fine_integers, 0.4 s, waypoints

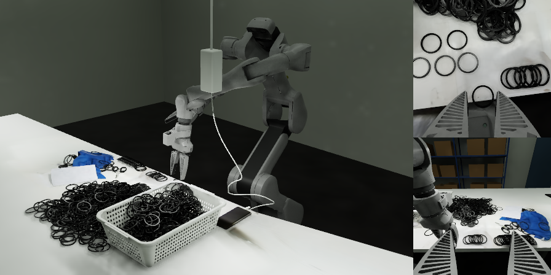R 335 -260 217, 92 0 -38, -1 -100 -2, 119. L 479 -108 41, 17 -2 -99, -13 -99 0, 61. Camera 1743 1194 879, -70 -62 -34, -66 75 0
33532,-25999,21655,-26055,292,-17407,11892,47945,-10755,4071,31106,-2058,2611,6146

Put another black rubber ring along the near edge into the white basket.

33532,-25999,21655,-26055,292,-17407,11892,47660,-10930,1982,31119,-2152,2377,6232
